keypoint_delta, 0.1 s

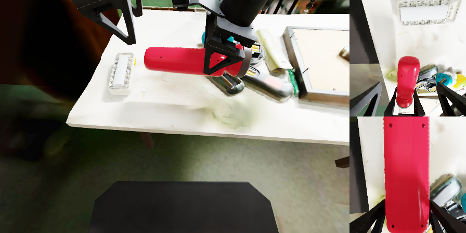R 70 216 266, -28 96 4, 11 -1 99, 60. L -73 149 278, 27 96 0, 2 0 100, 84. Base. Camera 326, 0 86 51, 100 0 0

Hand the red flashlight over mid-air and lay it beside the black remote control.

R500507487504499544500500464 L476497489497499509507501500 B500500500
